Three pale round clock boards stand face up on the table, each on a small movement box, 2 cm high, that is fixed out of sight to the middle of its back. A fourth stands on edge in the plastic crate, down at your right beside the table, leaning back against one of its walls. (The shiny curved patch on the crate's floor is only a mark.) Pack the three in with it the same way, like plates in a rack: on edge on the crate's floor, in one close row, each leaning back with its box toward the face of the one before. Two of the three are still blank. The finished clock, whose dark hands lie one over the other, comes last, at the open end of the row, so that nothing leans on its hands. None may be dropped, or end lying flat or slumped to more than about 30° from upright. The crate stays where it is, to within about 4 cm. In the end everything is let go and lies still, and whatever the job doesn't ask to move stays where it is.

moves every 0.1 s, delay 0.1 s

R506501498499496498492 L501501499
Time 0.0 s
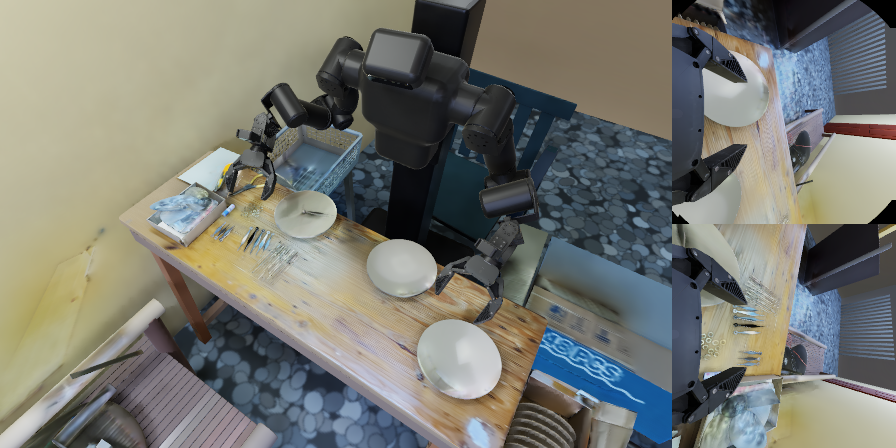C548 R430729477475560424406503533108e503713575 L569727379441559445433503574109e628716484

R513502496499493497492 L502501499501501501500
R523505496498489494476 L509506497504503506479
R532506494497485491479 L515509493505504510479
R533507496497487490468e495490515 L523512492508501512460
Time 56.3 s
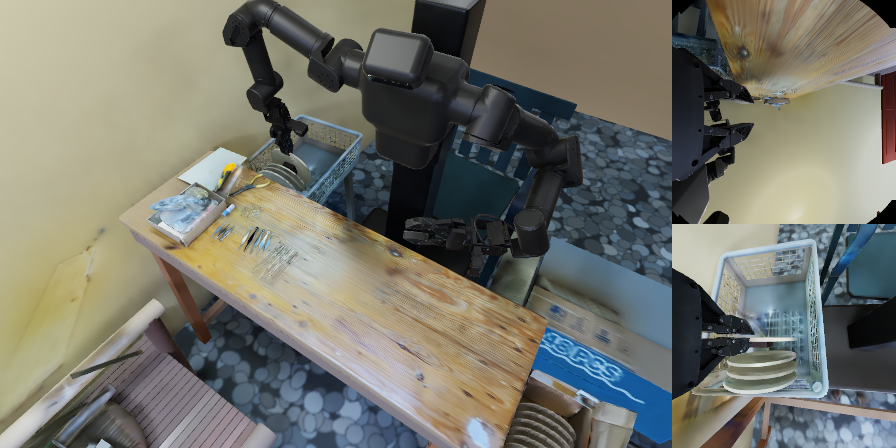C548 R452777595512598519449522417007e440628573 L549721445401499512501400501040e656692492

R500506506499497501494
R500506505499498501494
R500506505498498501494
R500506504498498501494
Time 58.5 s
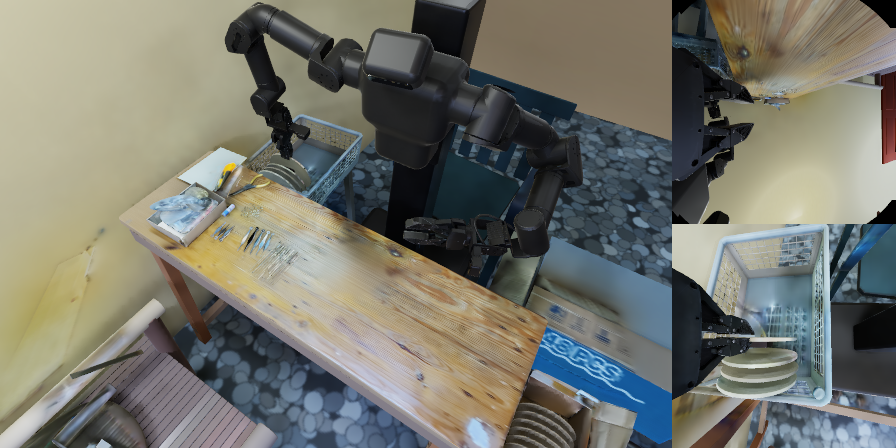C548 R451783595508598517453519414007e440634575 L549721445401499512501400501040e656692492

R497505495
R497505496
R497504496
R497503497
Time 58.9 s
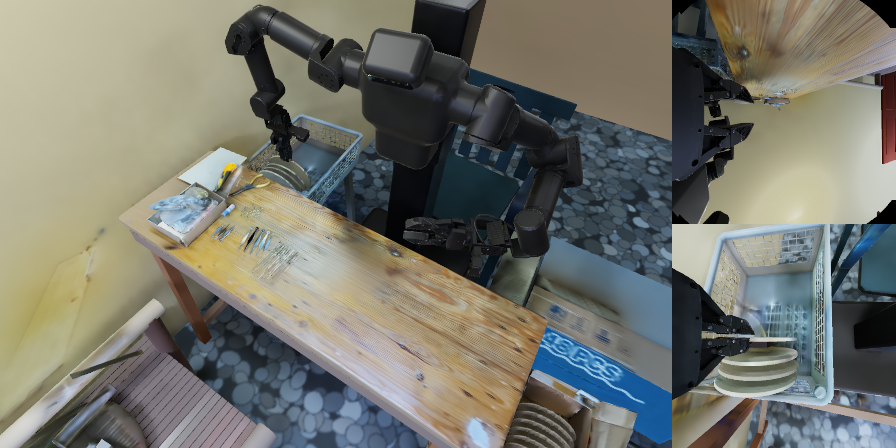C548 R450785594509598517453519414007e440636576 L549721445401499512501400501040e656692492

R498503498
R498503498
R499503498
R498503498
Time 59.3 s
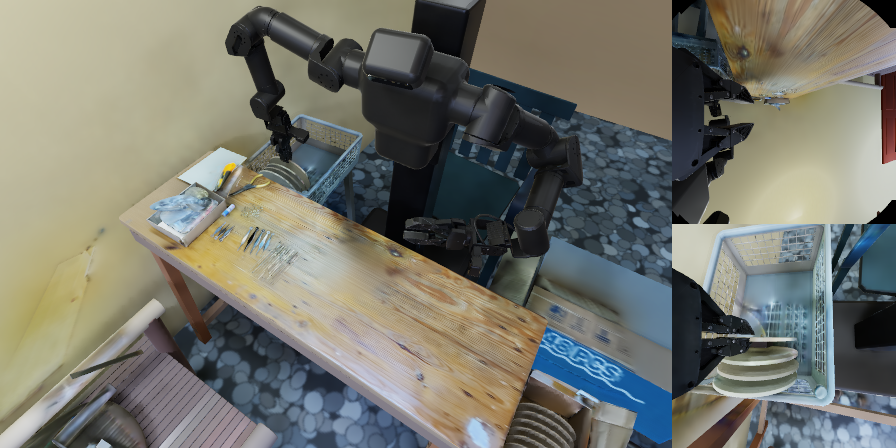C548 R450786594509598517453519414007e440637576 L549721445401499512501400501040e656692492

R498503498
R498503498
R500500500
hold
R500499499
R500498499
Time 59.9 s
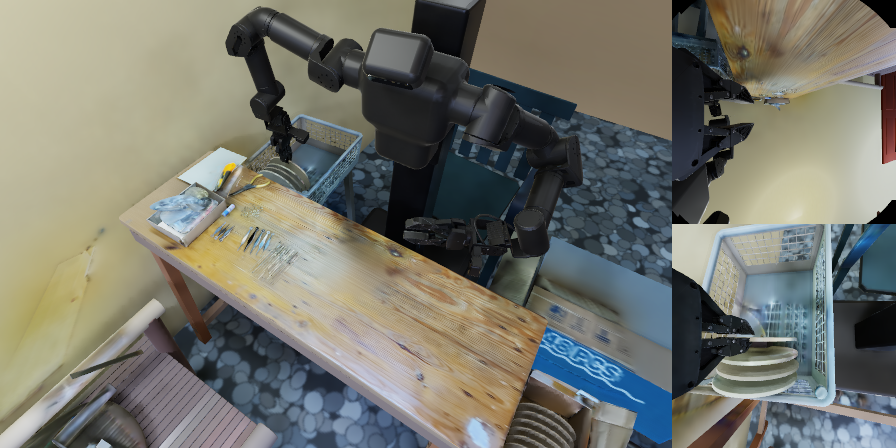C548 R450787594508598517453519414007e440637576 L549721445401499512501400501040e656692492

hold
hold
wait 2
R499499499500500500514
R499499499500500500508
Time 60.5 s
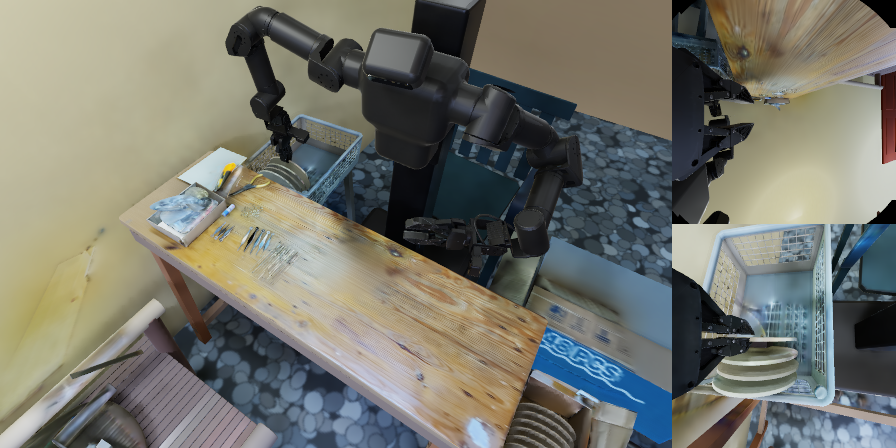C548 R450786594508598517453519414008e440637576 L549721445401499512501400501040e656692492

R499495498500500500506
R499491497
R498484495
R497479494
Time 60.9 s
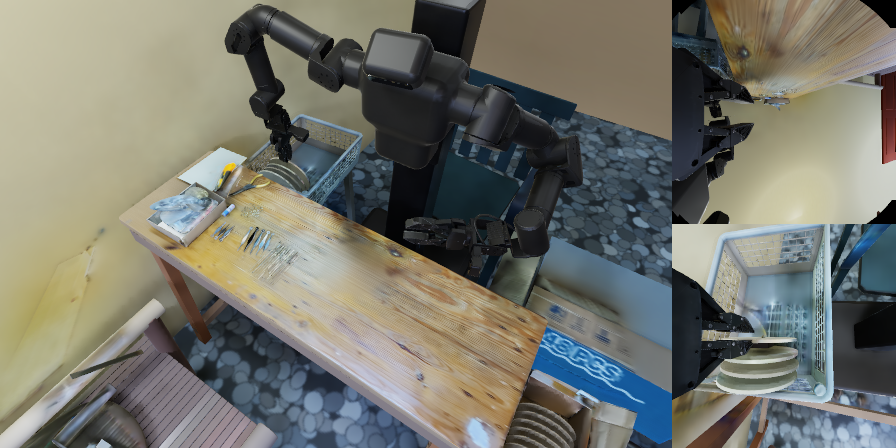C548 R450784593508598517453519414014e440633575 L549721445401499512501400501040e656692492

R497470494500500500516
R497464494500500500516
R499462500500500500531
R502462505500500500523
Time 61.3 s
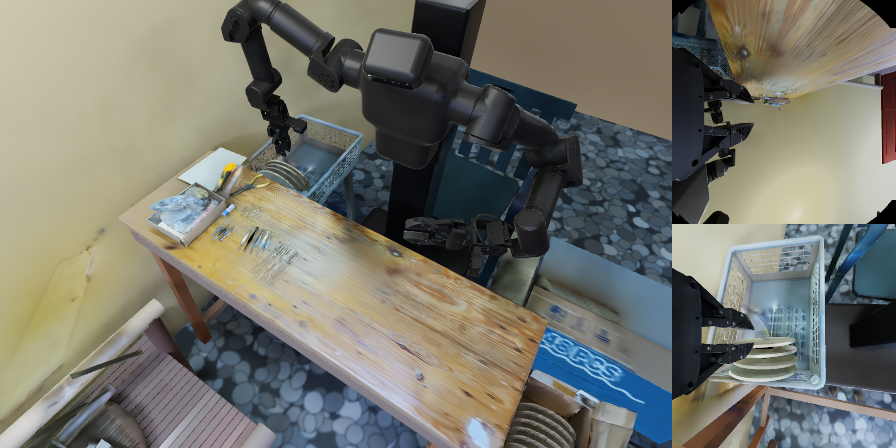C548 R449771591509598517453519414029e441622571 L549721445401499512501400501040e656692492

R506465513500500500527
R508469516500500500518
R507482513501500500511
R503494506
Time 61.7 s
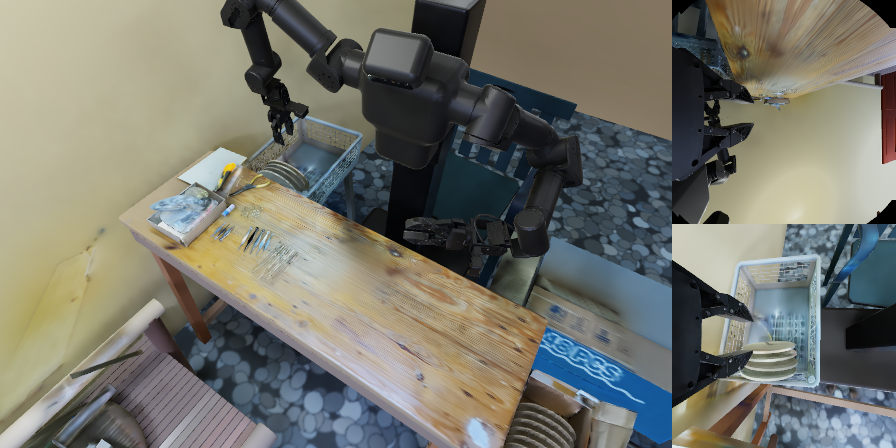C548 R451759595508598516453518414058e444612566 L549721445401499512501400501040e656692492

hold
hold
hold
hold
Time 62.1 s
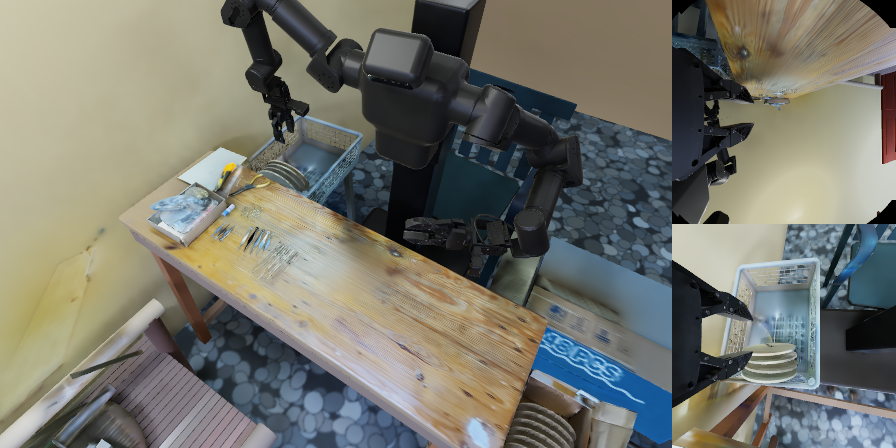C548 R452758596508598517453519414060e444611566 L549721445401499512501400501040e656692492

hold
hold
hold
hold
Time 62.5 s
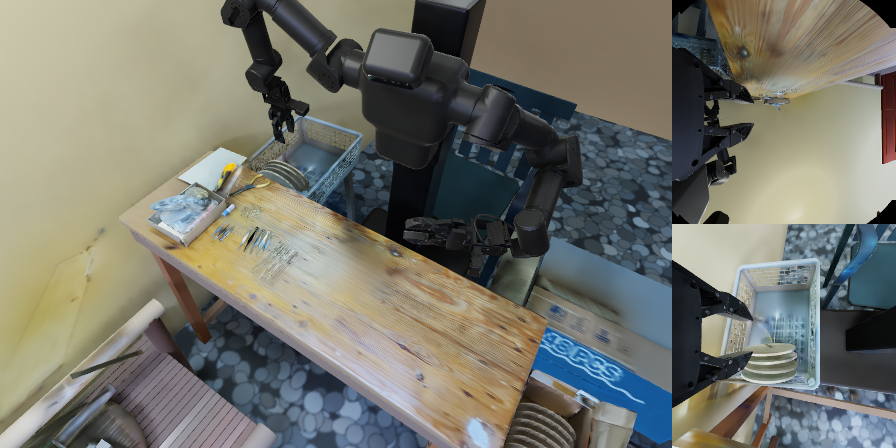C548 R452758596508598517453519414060e444611566 L549721445401499512501400501040e656692492

hold
hold
hold
hold
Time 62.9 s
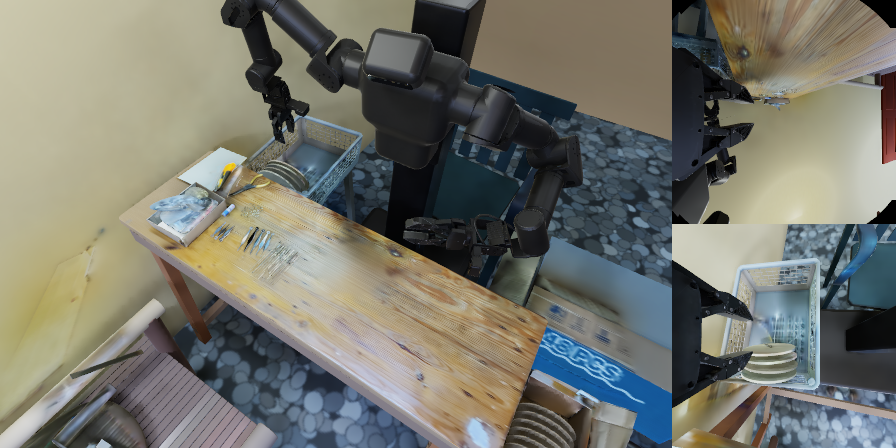C548 R452758596508598517453519414060e444611566 L549721445401499512501400501040e656692492

hold
hold
hold
hold
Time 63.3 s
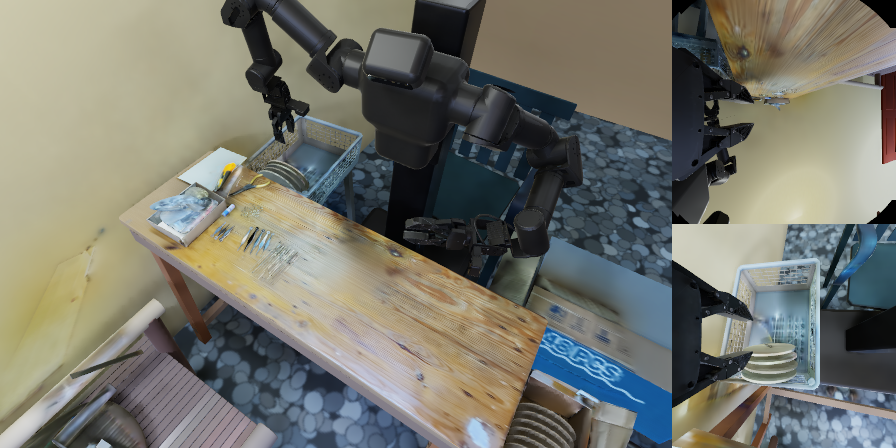C548 R452758596508598517453519414060e444611566 L549721445401499512501400501040e656692492

done
